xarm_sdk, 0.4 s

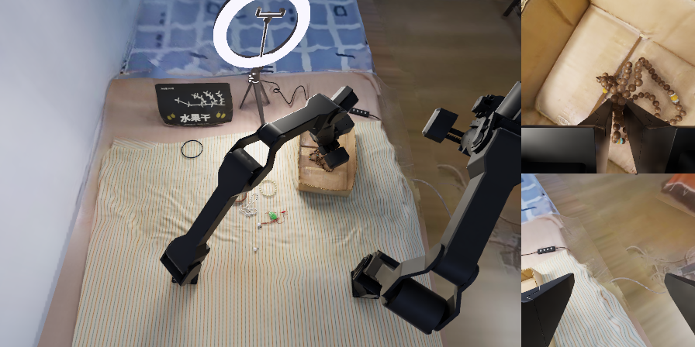R 271 -387 301, 63 -36 -69, -47 -88 3, 86. L 399 -132 45, 23 -22 -95, -87 -48 -10, 8. Camera -138 40 831, 47 2 -88, 7 -100 2
right.set_servo_cartesian([271.1, -386.5, 301.2, 177.8, -46.5, -26.6])
right.set_gripper_position(850)
left.set_servo_cartesian([399.2, -132.1, 45.4, -174.1, -17.6, -62.8])
left.set_gripper_position(75)

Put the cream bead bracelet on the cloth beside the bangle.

right.set_servo_cartesian([270.9, -386.5, 301.1, 177.8, -46.5, -26.7])
left.set_servo_cartesian([398.8, -131.4, 52.0, -174.1, -17.7, -62.8])
left.set_gripper_position(390)
